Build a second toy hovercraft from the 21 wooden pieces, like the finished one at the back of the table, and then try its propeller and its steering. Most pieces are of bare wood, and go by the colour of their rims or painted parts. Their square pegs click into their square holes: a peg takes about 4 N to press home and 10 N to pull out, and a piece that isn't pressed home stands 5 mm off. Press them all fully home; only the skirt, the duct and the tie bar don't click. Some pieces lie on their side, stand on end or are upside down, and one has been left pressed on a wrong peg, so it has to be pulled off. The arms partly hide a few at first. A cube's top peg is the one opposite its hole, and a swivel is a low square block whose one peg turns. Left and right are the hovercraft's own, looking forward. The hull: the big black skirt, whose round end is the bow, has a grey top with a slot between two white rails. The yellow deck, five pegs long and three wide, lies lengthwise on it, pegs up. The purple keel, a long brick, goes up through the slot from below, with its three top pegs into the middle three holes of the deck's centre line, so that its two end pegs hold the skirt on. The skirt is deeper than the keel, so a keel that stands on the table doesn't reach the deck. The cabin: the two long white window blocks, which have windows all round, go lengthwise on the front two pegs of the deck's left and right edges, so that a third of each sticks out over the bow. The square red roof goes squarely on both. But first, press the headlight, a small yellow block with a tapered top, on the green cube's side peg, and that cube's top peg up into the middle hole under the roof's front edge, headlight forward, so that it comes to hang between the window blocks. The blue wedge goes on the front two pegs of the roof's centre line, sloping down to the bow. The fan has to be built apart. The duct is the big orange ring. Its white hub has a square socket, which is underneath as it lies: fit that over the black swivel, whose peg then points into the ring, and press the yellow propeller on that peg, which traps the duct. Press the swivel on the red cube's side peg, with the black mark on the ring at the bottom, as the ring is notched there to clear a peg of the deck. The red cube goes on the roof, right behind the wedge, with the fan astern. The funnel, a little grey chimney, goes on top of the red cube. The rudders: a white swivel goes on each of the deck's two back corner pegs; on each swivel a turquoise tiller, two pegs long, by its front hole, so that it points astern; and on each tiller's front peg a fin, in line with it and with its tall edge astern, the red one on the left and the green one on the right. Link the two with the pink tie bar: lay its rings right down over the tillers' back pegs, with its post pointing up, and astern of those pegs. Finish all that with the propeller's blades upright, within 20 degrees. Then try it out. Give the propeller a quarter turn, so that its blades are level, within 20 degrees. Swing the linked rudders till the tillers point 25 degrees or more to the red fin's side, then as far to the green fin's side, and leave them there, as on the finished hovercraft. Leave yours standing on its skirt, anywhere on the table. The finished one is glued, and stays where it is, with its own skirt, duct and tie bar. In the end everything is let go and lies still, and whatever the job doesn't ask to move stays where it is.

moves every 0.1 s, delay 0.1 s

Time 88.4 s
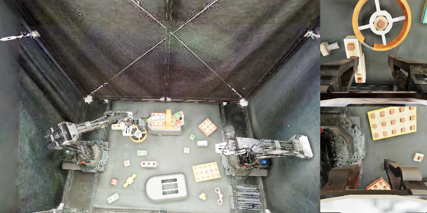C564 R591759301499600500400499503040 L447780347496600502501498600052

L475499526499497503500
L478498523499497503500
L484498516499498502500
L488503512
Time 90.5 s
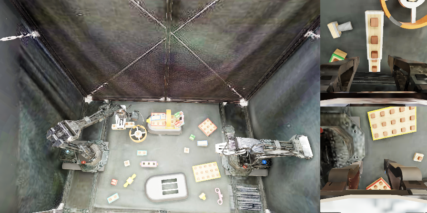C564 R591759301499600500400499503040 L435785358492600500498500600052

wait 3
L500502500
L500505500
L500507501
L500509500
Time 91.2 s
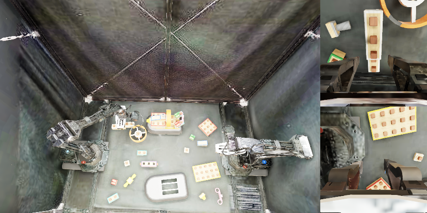C564 R591759301499600500400499503040 L434786358491600499498501600052

L500507500
L500506501
L500508500
L500507500
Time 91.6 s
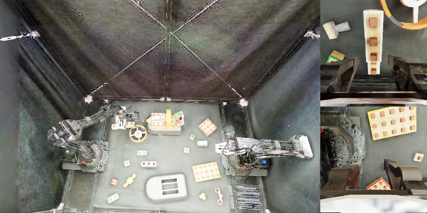C564 R591759301499600500400499503040 L434788358491600499498501600052

L500507501
L500508501
L500507500
L500507500
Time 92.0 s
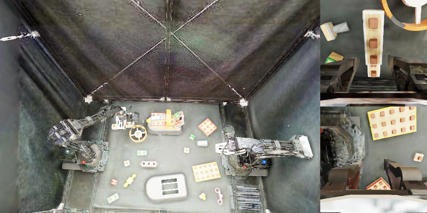C564 R591759301499600500400499503040 L434791358492600499498501600052

L500507501
L500506501
L500507501
L499508501
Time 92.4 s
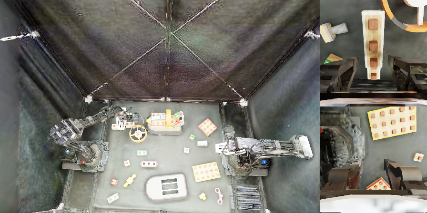C564 R591759301499600500400499503040 L434793358492600499498501600052

L499507501
L500507500
L500507501
L500506501
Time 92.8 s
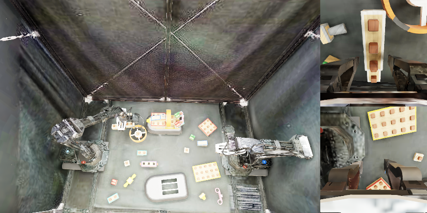C564 R591759301499600500400499503040 L434795358492600499498501600052

L500504501
L500502500
hold
hold
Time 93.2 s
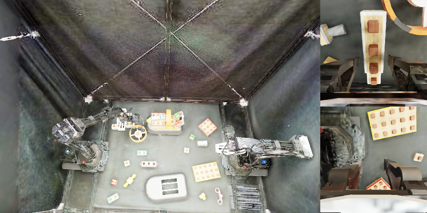C564 R591759301499600500400499503040 L434796358492600499498501600052

hold
L500500501501501500460
L500500500500500500460
L500500500500500500460
L500500500500500500470
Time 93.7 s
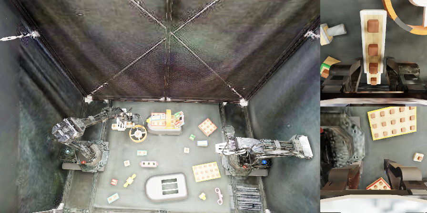C564 R591759301499600500400499503040 L434796358491600499498500600031

L500500500500500500470
L500500500500500500470
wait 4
L491485504
L482471507
L486451508
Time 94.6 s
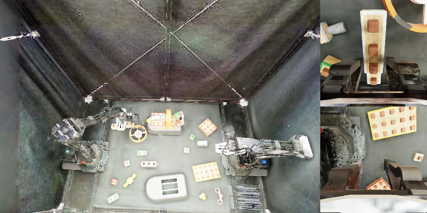C564 R591759301499600500400499503040 L431793358490599498498502600031

L496437509
L508431505503497498490
L513431502503493498490
L522448500503487497490
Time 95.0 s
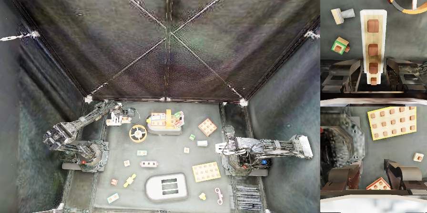C564 R591759301499600500400499503040 L430773360490599498492501600031

L530463498503483497490
L536478498503481496490
L538486497502481497490
L539490497502481497490
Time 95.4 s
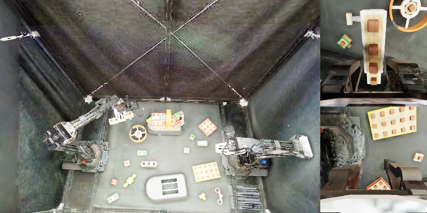C564 R591759301499600500400499503040 L439765359492600499467499594031

L539492495502481497490
L540492494502481497490
L539492493502481497490
L539492491502481497490
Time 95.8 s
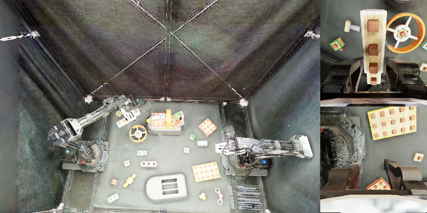C564 R591759301499600500400499503040 L451764358494600498443498582031

L539492490501481497490
L540492488501481496490
L540493487501480496490
L539493485501481497490
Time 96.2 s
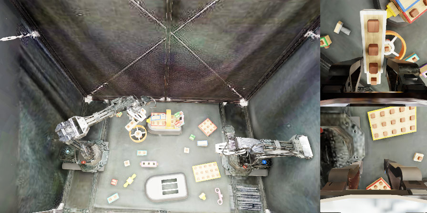C564 R591759301499600500400499503040 L463763354496600497422499563031

L539493483501481497490
L539493482501481497490
L538493480501481497490
L537494479500481497490
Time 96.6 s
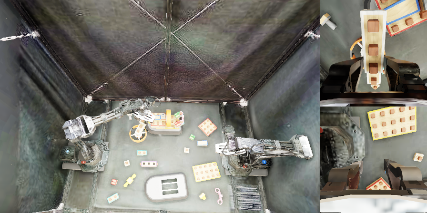C564 R591759301499600500400499503040 L475763349498600497408499540031

L537494477500481497490
L536494476500481497490
L536494475500480497490
L535494473500480497490
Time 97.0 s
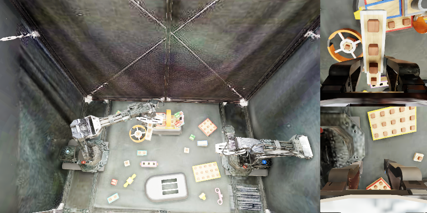C564 R591759301499600500400499503040 L487764342500600495401500513031

L534495471499481497490
L533495470499481497490
L532495469499481498490
L531494467499481498490
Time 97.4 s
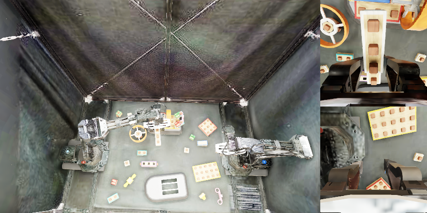C564 R591759301499600500400499503040 L498765333501600494401501485031

L530495466499481498490
L528500465499482498490
L527506465498482498490
L520504475499488498490
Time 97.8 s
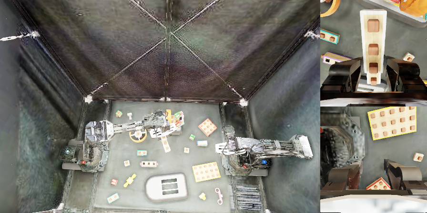C564 R591759301499600500400499503040 L507769323502600492408499460031

L515513483499494497490
L511522489500496497490
L510530490500496498490
L505534490
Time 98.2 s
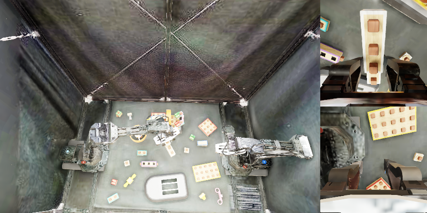C564 R591759301499600500400499503040 L511777319504600492412499452031

L502530492
L500524494
L500519496
L500510496
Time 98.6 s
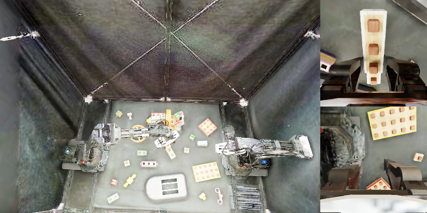C564 R591759301499600500400499503040 L511788319503600492413499451031

L501507495
L501506495
L501506496
L501504496
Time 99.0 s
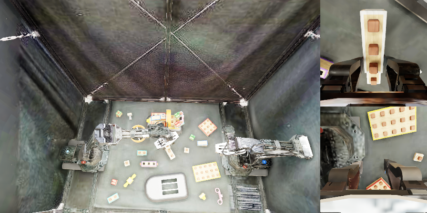C564 R591759301499600500400499503040 L511793319504600492413499451031

L501503496
L502502496
L502502496
L502501496500502498490
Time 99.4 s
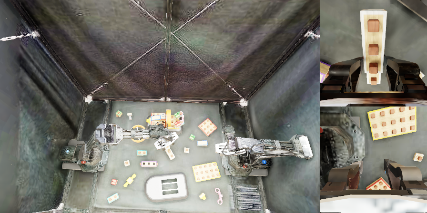C564 R591759301499600500400499503040 L511796319504600492413499450031

L501499496
L502496496
L502496496
L501496496501503499490
L501496496501503499490
L501497496
L501497496
L501497495
R491504511507502497500 L501497495
R483507523514503495500 L501497495
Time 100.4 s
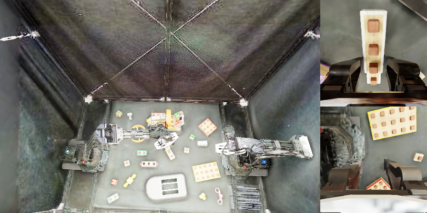C564 R591760302500600502400500504040 L511796319504600492413499450031

R474508529519502494500 L502496496
R470507530520501495500 L502496496
R467507528521499496500 L501497495
R466507527522498498500 L502496496
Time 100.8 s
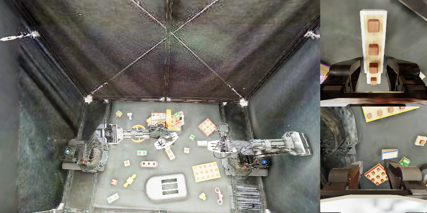C564 R581763312508597525401506509040 L511796319504600492413499450031

R475503517515498499500 L502496496
R474503515514496500500 L502496495500503499490
R468504517516495501500 L501497496
R473503512513496501500 L501497496
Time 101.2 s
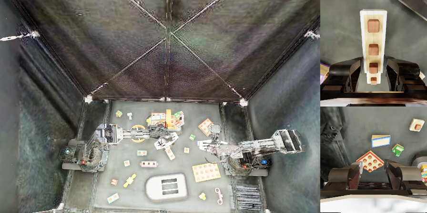C564 R572766318509590543400506507040 L511796319504600492413499451031

R470503510514494502500 L502496496
R466504511516493502500 L501497495
R470503508513493502500 L501497496
R468503505512492503500 L502497497
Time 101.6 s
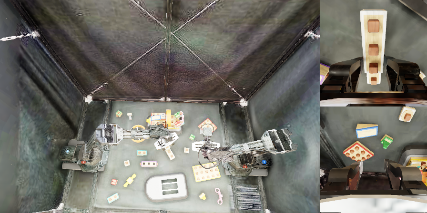C564 R562769321505582557400505502040 L511796319504600492413499451031

R463505504514491504500 L501497496
R468504502512492504500 L502497496
R466505499511490504500 L502497497
R463507497512489504500 L501497501
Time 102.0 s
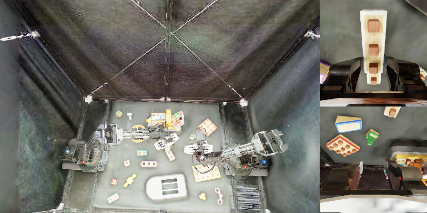C564 R552772323498573568400502494040 L511796317504600491412499453031

R466506496510489504500 L501497503
R466507493510488504500 L501497503
R463510491510488504500 L501497503
R466509490509488504500 L501497502
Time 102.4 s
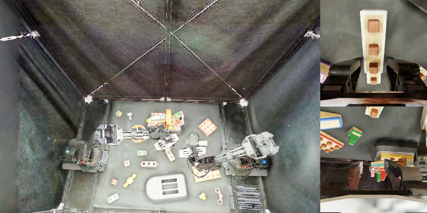C564 R541777321487564576402501482040 L511796317504600491412499453031

R466510486508487504500 L501498502
R465512484507486504500 L501498502
R467512483507487504500 L501498502
R469512480506486504500 L501498502
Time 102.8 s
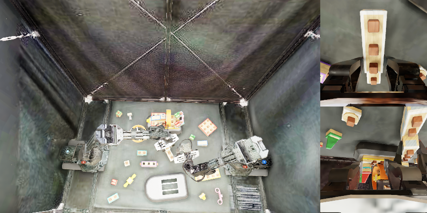C564 R530783317474557578405500468040 L511796317504600491412499453031

R472511480505487504500 L500498501
R475510482504488504500 L500498501
R479508484503490504500
R486503488502493503500
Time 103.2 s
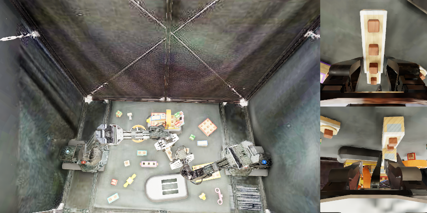C564 R523789311463552577410500456040 L511796317504600491412499453031

R488500495501495502500
R488499499501496502500
R488499502500497503500
R490499504500498503500
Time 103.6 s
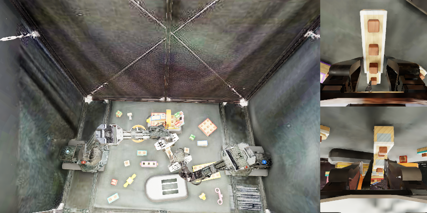C564 R519792310459552575413501451040 L511796317504600491412500453031

R491498505500499503500
R491497505
R492498504501499502500
R492496504
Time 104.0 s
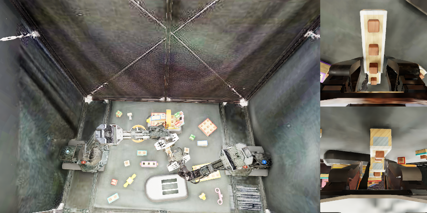C564 R517793312458551575413501450040 L511795317504600491412500453031

R494495503
R496493501500500503500
R498493501
R497492500
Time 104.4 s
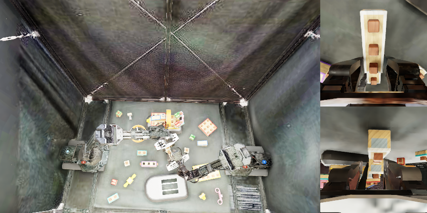C564 R516794312457551575414501450040 L511795317504600491412500453031

R498492500
R497492500
R499493501
R498493501
R499494501
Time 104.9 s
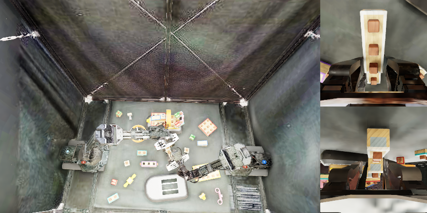C564 R516793312456550575414500450040 L511795317504600491412500453031

R499496501
hold
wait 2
R500501498500501500506 L500501500
R500503495500503500506 L500502500
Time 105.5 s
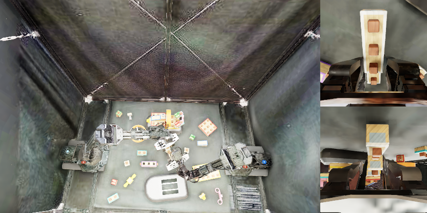C564 R516792312456550575413499450042 L511795317504600491412500453031

R499506497 L500503500
R499510498 L500505500
R499511499 L500504500
R500512500 L500504500
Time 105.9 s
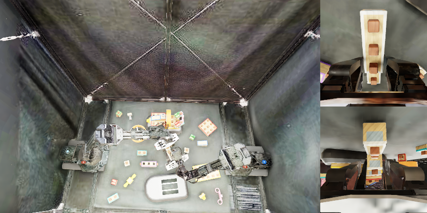C564 R515793312458550576412498453046 L511796317505600492412500453031

R499512501 L499504500
R499511501 L499504500
R499511502 L499504500
R499512503 L499504500
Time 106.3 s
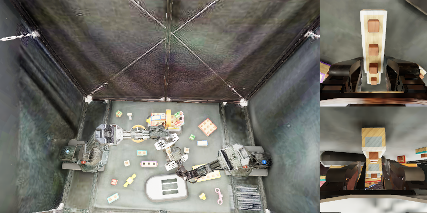C564 R515794313458549576412498452046 L511796317505600492412500453031

R500511502 L499502500
R499511503 L499502500
R499512502 L499503500
R499511503
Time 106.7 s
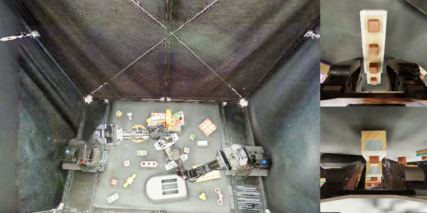C564 R514796314458549576412498452046 L511796317505600492412500453031

R500512503
R499512503
R500511502
R500511502
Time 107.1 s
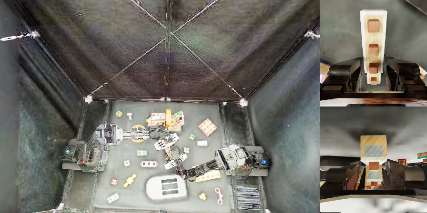C564 R513798315458549576412498452046 L511796317505600492412500453031

R500513503
R500511502
R500512503
R499512503
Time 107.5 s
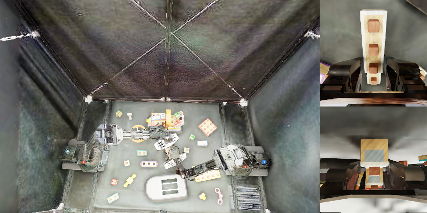C564 R513800316458549576412498452046 L511796317504600492412500453031

R500511502
R500509501
R501507500
R501506499
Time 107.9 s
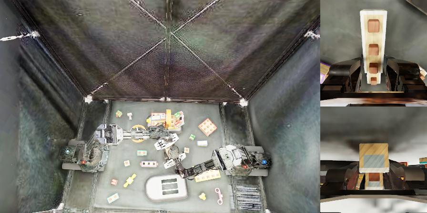C564 R513801316458549576412498452046 L511796317504600491412500453031

R502506500
R502506500
R501505500
R501503500
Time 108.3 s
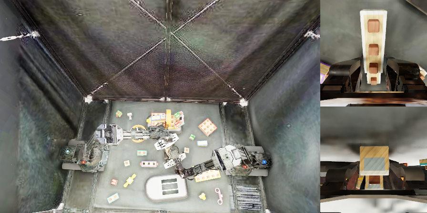C564 R513803316458550576412499452046 L511796317504600491412500453031

hold
R500501500499500500460
R500501500499500500460
R501501500500500500467
